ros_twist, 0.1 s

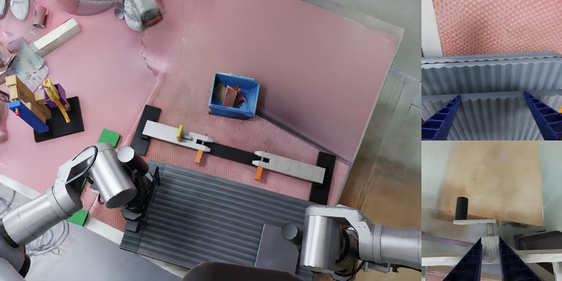R 208 -334 60, -9 -58 -81, -99 14 0, 25. L 290 195 63, -2 -12 -99, 99 -14 0, 102. Camera 137 17 1105, 31 4 -95, 13 -99 0

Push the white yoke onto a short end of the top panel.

right_twist: {linear: {x: -0.002, y: 0.010, z: -0.001}, angular: {x: 0.00, y: 0.01, z: 0.04}}
right_gripper: {position: 0.000}
left_twist: {linear: {x: 0.001, y: -0.013, z: 0.004}, angular: {x: 0.00, y: 0.00, z: 0.00}}
left_gripper: {position: 0.103}
